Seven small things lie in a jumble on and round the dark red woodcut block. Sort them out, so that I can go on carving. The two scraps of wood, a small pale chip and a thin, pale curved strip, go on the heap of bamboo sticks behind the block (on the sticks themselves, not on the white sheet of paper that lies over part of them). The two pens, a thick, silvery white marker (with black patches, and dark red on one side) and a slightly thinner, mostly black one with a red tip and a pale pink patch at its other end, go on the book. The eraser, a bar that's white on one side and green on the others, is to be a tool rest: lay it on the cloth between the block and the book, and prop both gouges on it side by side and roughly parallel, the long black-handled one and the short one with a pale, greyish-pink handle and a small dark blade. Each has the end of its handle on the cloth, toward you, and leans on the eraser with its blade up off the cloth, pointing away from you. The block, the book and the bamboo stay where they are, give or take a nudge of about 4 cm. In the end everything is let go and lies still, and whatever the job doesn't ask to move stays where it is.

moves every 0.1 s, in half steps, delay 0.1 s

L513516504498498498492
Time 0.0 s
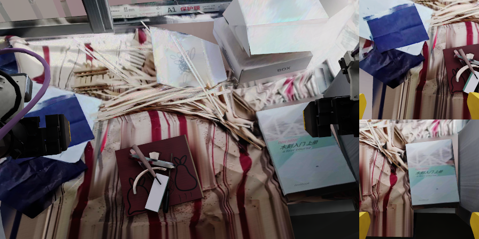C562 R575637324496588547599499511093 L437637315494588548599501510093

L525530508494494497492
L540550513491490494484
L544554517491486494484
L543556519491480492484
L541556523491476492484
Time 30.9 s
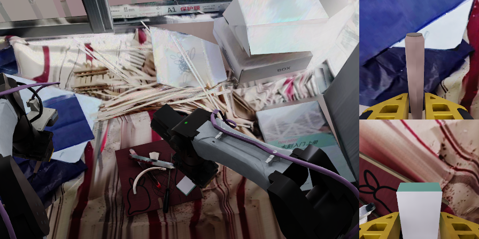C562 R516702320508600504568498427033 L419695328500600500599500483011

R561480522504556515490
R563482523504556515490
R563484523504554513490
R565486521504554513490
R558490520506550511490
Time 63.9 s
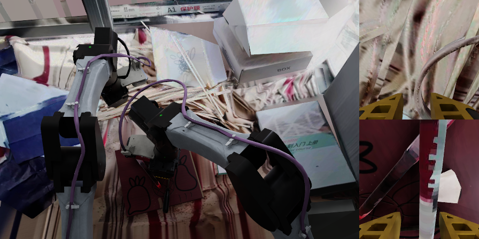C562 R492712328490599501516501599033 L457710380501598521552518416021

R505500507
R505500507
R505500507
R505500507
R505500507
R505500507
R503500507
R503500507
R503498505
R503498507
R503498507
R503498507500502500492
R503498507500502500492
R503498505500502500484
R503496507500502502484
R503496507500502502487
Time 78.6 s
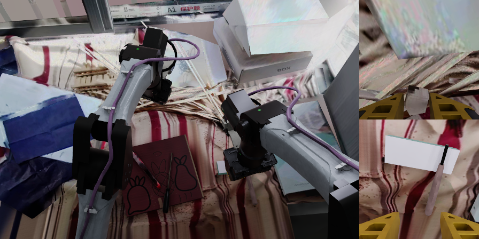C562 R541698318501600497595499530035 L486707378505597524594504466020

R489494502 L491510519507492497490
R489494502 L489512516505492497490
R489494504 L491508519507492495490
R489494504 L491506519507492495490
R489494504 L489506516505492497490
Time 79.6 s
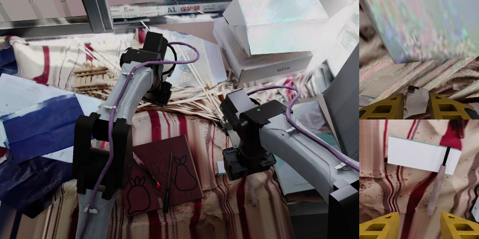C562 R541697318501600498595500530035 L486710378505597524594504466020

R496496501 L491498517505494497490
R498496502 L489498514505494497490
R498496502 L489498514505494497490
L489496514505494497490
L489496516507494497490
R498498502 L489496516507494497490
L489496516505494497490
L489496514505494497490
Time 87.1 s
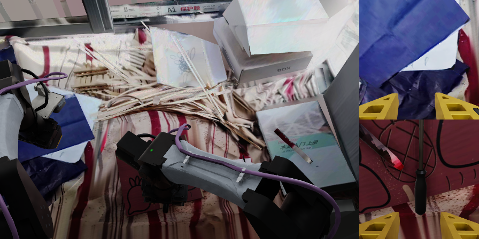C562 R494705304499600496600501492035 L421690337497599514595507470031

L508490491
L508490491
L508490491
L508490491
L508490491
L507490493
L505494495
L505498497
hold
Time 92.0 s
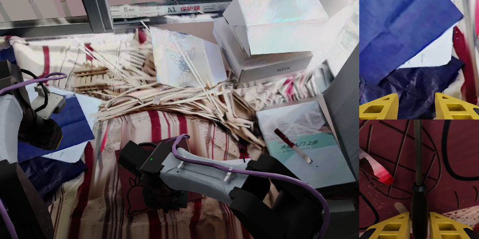C562 R495713303499600496600500492014 L422689336499599514595506469031

R500456500
R518436501502496500490
R536420502504492503490
R564422503508488503490
R587430502510486504490
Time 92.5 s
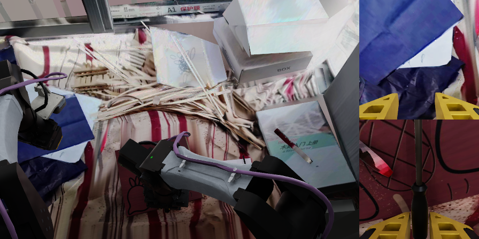C562 R496709302500600496600500494014 L422689336499599514595506469031

R607454504508484499490
R607472506508482499490
R600480507508480499490
R594482510512478504490
R584482516515478507490
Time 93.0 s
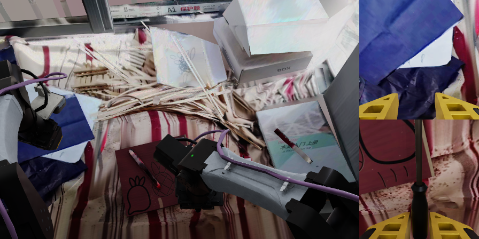C562 R518705301502600498600498501014 L422689336499599514595506469031

R584484516517478509490
R576488519517478509490
R570494518515478507490
R556500517515480507490
R546506516515480507490
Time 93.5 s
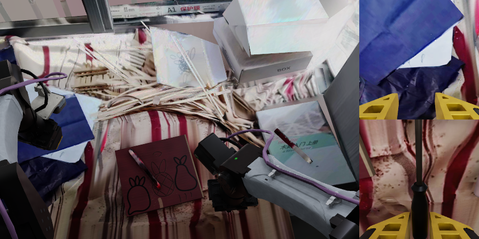C562 R533706302501600502600499508014 L422689336499599514595506469031

R526500514513484506490
R517502517513486506490
R511504518513490508490
R510502516513492508490
R506502515511494506490
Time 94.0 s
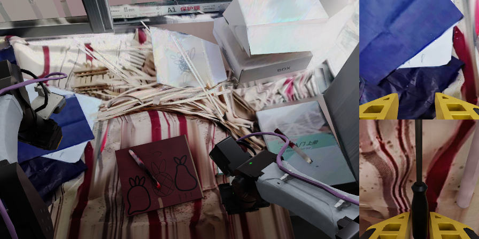C562 R539710302501600504599499515014 L422689336499599514595506469031

R499500516513494508490
R499500516511496506490
R502504512509496506490
R500504514509498506490
R502504512507498505490
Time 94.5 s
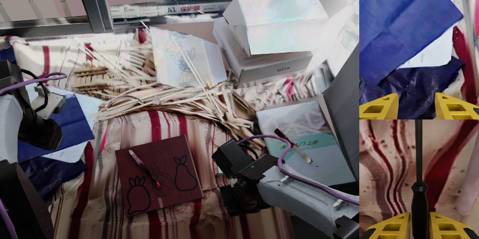C562 R539712302500600506599499517014 L422689336499599514595506469031

R502504512507498505490
R502508511506498503490
R503506507
R503502507
R503500507
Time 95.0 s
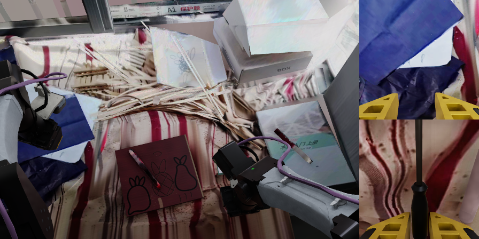C562 R539714302499600507599500517014 L422689336499599514595506469031

R503498507
R503498507
R503498507
R503498507
R503498507
R503498507
R503498505
R504498503
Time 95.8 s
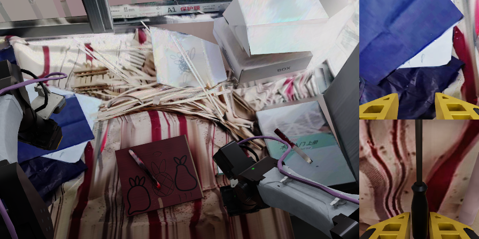C562 R539714303499600507598500518014 L422689336499599514595506469031

hold
R500496502
R499496504
R500496502
R500496502
R500496502
R502496502
R502496502
R500496502
R500496502
R500496502
R500496502502500502514
R500496502502500502511
R500496502502500502509
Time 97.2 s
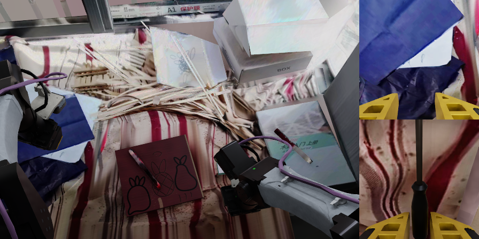C562 R540714303499600508598500518019 L422689336499599514595506469031

R500496500
R498496500
R498496500
R498474500
R498454498
R481434505502496502508
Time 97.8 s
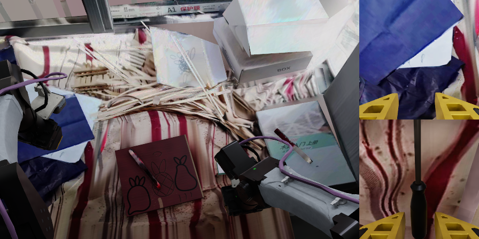C562 R540714303498600508598500518024 L422689336499599514595506469031

R464420510500492500508
R440430518498488500500
R429446512496484497500
R427470510491482494500
R427482510489484492500
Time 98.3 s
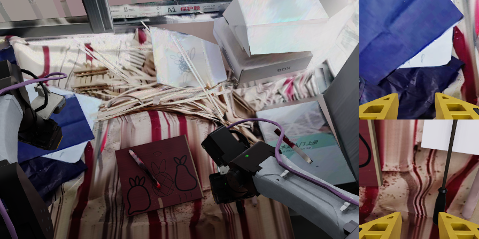C562 R530702308495599511597502526031 L422689336499599514595506469031

R425484514491484492500
R422484515493482495500
R420484517493480495500
R422484517491480494500
R420486515491478494500
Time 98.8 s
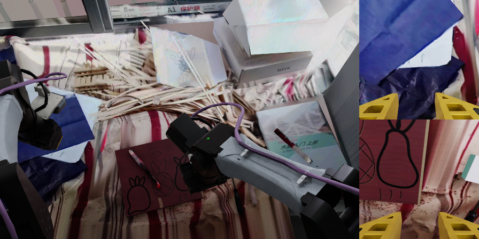C562 R514700314496600508593500536031 L422689336499599514595506469031

R421486511491476494500
R424488508489476494500
R426488506489476494500
R431490503489476494500
R435494499487478494500
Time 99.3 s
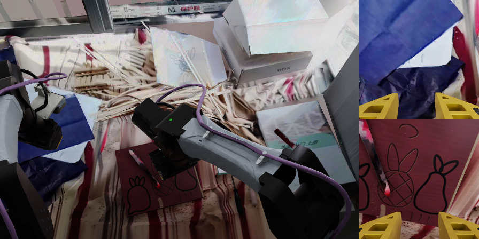C562 R498698322496600508588500548031 L422689336499599514595506469031

R438498496487480494500
R440502494487480494500
R445506489487482494500
R451510488487484494500
R469510481487488496500
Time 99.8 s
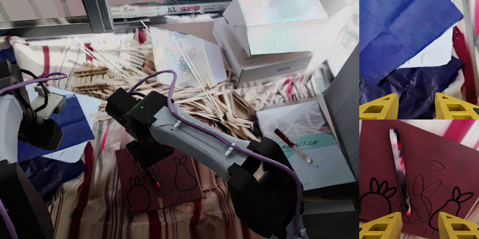C562 R486697327497600507582499557031 L422689336499599514595506469031

R475514480487490496500
R479516478487492496500
R477514480488492496500
R480520476490492498500
R484522475490492498500
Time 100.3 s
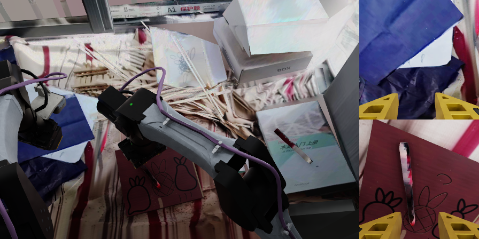C562 R482699329498600505580498560031 L422689336499599514595506469031

R484520475490492498500
R486526477490494498500
R486530477490494498500
R486526477490496500500
R486526477492496501500
